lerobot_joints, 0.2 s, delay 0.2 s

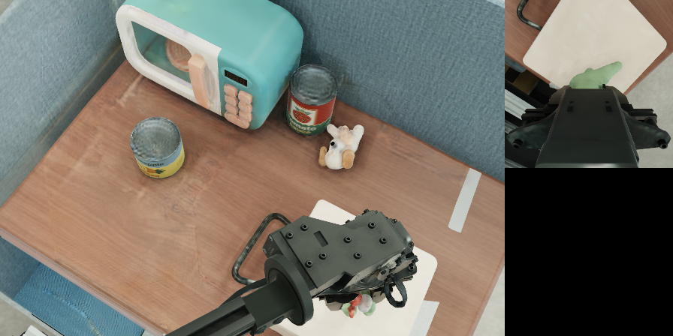R joints -24 -2 13 4 76 -69, 269 -115 175, 4 -3 -100, 70 -71 6, 31. Camera 88 -125 765, 36 25 -90, 57 -82 0
{"j1.pos": -24.4, "j2.pos": -2.5, "j3.pos": 13.0, "j4.pos": 3.8, "j5.pos": 76.3, "j6.pos": -69.4, "grip.pos": 55}

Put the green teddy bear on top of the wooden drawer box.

{"j1.pos": -25.7, "j2.pos": 1.1, "j3.pos": 16.7, "j4.pos": 4.2, "j5.pos": 69.5, "j6.pos": -69.6, "grip.pos": 49}
